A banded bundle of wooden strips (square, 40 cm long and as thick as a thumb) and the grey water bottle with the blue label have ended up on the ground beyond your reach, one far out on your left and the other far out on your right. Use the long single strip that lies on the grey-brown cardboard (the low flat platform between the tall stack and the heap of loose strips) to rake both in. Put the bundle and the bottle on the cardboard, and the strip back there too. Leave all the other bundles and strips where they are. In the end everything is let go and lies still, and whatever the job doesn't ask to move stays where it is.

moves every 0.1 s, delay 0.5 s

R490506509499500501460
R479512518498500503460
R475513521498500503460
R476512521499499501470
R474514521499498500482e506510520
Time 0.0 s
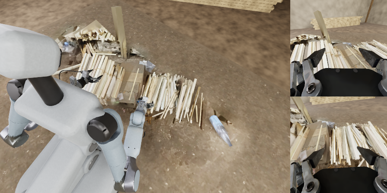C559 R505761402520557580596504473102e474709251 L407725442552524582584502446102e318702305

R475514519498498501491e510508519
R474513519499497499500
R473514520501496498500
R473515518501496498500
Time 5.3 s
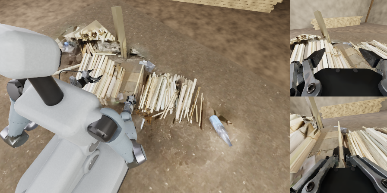C559 R476783429517534593598507480012e484719278 L407725442552524582584502446102e318702305

hold
R514495496499503501490
R528490491498506502490
R536488489498508502490
R535488489498508503490
R535489488498508503490
R536489488498508502490
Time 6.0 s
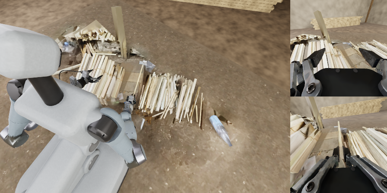C559 R478781428518535592597509478012e485718277 L407725442552524582584502446102e318702305

R535491488498508502490
R535490487498508502490
R536491487497508502490
R535490487497508502490
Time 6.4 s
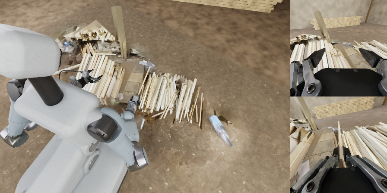C559 R492777423526539588593512467012e488716272 L407725442552524582584502446102e318702305

R536489487498508502490
R535490486498508502490
R535490486497508502490e499496491
R535490486496508502490e498497492
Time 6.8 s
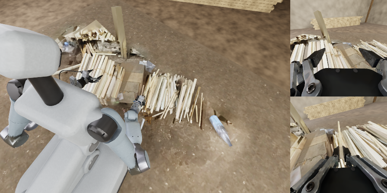C559 R503775418533543584589514457012e490714269 L407725442552524582584502446102e318702305

R535489486497508502490
R535489486497508502490
R535489485496508502490
R534488486497508502490
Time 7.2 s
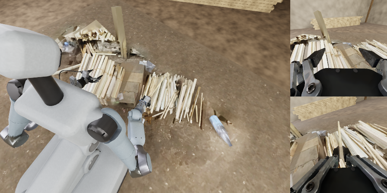C559 R518771412541548578583516446012e491712265 L407725442552524582584502446102e318702305

R534488485497508501490
R535489484496508501490
R534488485496507502490
R535487485496507502490
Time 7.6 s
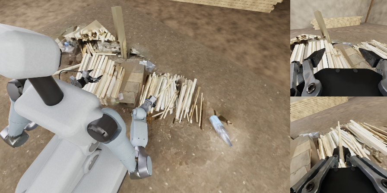C559 R530768407547553571577516438012e492711263 L407725442552524582584502446102e318702305

R536486484496508501490
R534486484497508501490e501501502
R533487484497508502490
R534488482496508502490
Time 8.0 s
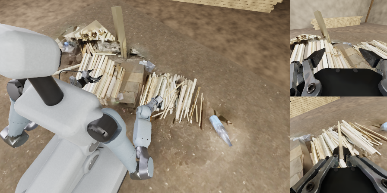C559 R544764400552559562568515428012e494709263 L407725442552524582584502446102e318702305

R534488483496507501490
R534489482495508502490
R533491479495508503490e520491504
R533490480496508503490e525486502
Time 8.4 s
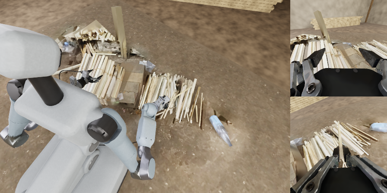C559 R556761393556564553559513421012e495709264 L407725442552524582584502446102e318702305

R535491478494508502490
R532492479494507503490
R530493480495507503490e524485502
R522494486497505501490e526480498
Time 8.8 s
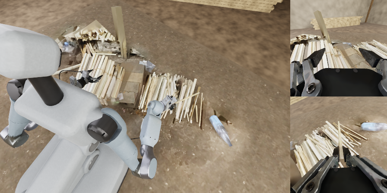C559 R566758386557569544551511415012e498708265 L407725442552524582584502446102e318702305

R518495487496504500490
R512498488496503502490
R515496488497503502490e520483499
R514495490497503501490e523478498
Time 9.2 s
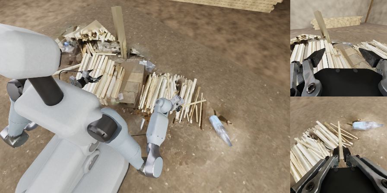C559 R578756378557575533542508409012e505704266 L407725442552524582584502446102e318702305

R513496490497503500490
R507498494498502501490
R508498493e513485499
R509496494498502500490e516481498
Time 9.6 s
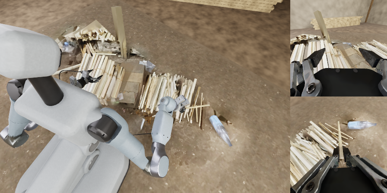C559 R583755374556578527537506407012e512699266 L407725442552524582584502446102e318702305

R509497493497502500490
R506499495
R505499496
R503499497e506493499
